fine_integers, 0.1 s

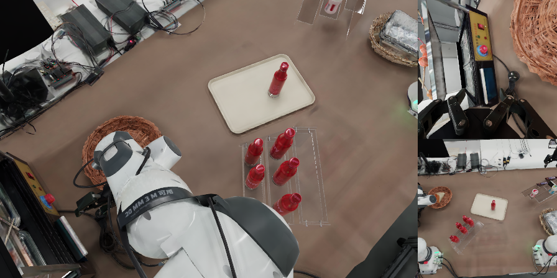R 471 189 146, 20 83 -51, -15 -49 -86, 84. Camera 147 10 1018, 28 -26 -92, -66 -75 0
47070,18901,14645,-20927,2810,-1258,8422

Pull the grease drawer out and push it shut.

46526,20302,13235,-20169,2902,-1607,8435
